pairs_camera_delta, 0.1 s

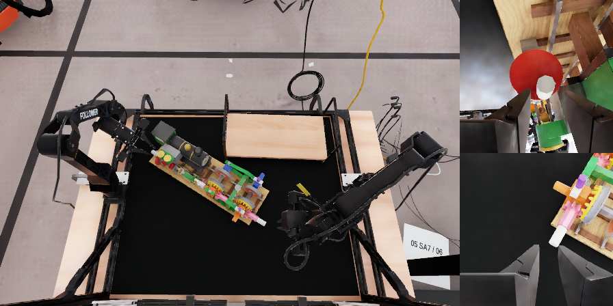R 156 223 859, -64 27 72, 2 -93 36, 14. L -304 -12 1052, 74 51 44, 52 -85 11, 25. Camera 1043, -1 -41 -91

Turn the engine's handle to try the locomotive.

R: position x=+0 y=+0 z=+0 grip=-1 | L: position x=-9 y=-8 z=-9 rotation rx=+0.0 ry=+0.0 rz=+0.1 grip=-1
